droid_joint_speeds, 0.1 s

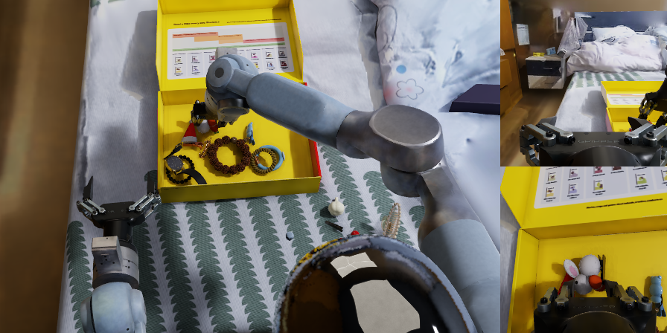R joints 14 85 -63 41 142 -30 48, 701 10 34, 31 15 -94, -18 -96 -21, 44. L joints 73 -80 -31 -116 -8 24 5, 545 205 179, 96 -14 -24, -15 -99 -1, 103. Camera -41 104 1223, 46 -12 -88, -25 -97 0

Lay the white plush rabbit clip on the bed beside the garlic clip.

[0.18, -0.28, 0.12, 0.56, 0.22, 0.09, 0.40, 0.64, 0.00, 0.00, 0.00, 0.00, 0.00, 0.00, 0.00, 0.00]
